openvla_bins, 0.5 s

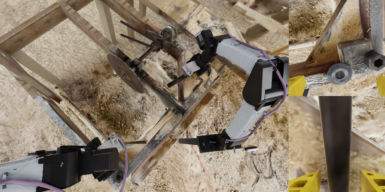R 269 -140 788, -14 30 94, -53 -83 19, 46. L -150 237 552, 15 30 94, 61 72 -33, 84. Camera 722, 5 -29 -96

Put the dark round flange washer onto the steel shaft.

129 119 102 129 129 128 157 121 170 135 127 133 175 229
